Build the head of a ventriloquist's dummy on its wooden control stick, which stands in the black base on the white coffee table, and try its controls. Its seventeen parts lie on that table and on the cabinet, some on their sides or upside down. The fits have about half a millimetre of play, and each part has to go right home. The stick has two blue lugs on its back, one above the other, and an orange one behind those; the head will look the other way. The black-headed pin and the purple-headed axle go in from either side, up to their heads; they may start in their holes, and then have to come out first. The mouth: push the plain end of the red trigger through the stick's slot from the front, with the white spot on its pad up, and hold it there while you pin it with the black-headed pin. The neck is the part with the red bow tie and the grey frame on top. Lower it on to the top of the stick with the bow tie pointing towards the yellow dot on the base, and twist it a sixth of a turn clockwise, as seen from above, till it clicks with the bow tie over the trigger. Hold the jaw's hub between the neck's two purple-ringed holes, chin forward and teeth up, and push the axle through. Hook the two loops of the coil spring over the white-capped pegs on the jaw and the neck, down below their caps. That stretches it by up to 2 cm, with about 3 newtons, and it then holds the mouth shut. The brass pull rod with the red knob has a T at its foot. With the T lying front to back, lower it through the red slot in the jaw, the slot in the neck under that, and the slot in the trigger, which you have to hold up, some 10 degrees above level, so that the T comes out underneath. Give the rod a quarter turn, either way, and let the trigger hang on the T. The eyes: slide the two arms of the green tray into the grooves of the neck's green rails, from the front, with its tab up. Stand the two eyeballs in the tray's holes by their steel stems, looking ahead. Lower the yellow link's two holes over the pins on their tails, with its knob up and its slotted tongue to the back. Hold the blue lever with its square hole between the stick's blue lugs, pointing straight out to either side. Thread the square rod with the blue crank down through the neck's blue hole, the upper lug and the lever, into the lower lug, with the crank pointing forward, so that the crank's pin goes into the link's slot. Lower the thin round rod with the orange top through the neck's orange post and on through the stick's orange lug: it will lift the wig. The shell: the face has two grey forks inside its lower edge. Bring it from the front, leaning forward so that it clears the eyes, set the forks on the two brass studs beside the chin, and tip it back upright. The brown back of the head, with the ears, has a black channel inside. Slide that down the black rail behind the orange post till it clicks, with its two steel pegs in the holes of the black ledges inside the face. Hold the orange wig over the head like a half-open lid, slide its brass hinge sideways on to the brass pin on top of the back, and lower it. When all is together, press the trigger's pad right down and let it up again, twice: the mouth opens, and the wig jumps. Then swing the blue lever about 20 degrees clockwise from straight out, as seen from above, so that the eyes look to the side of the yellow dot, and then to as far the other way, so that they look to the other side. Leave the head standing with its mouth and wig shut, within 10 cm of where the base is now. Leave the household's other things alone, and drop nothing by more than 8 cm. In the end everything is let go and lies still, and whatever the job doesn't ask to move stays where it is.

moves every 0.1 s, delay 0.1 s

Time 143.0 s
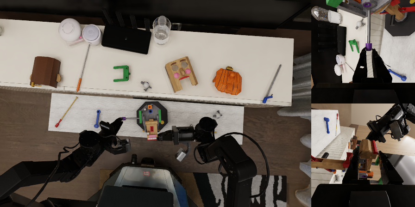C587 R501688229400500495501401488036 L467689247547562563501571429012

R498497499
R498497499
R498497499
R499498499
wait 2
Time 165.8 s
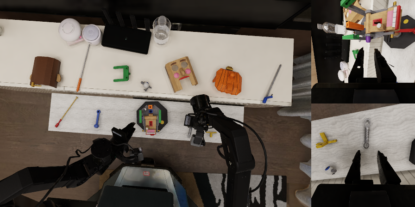C587 R545734236493597476404499527030 L480682242552559562502572431021

R496496505505516497500
R495495504505518497500
R496494504505519497500
R495494505505519498500
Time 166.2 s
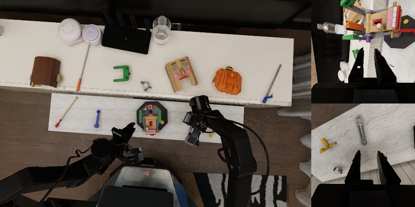C587 R544732238493598484414502551030 L480682242552559562502572431021

R495495505505518498500
R496495504505518499500
R495496504505519499500
R496496504505519499500
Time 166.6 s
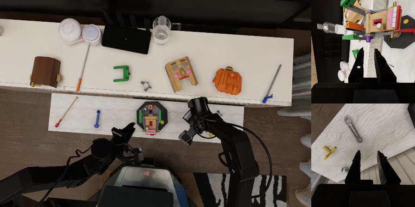C587 R542731240492599493431500572030 L480682242552559562502572431021

R496496504505519500500
R497496503505519500500
R497496502505519500500
R496496502505518501500
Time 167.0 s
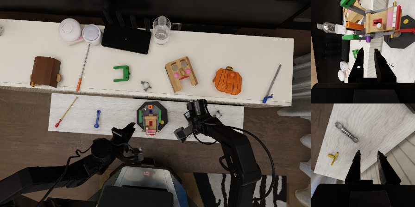C587 R541729242493600502454495589030 L480682242552559562502572431021

R496497502505518502500
R497497502505519502500
R497498501504519502500
R497498501504519502500
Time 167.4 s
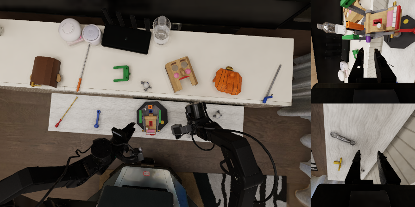C587 R540728243492599511480488597030 L480682242552559562502572431021

R498499501505519502500
R498499500505518503500
R498500499504518503500
R498500499504519503500
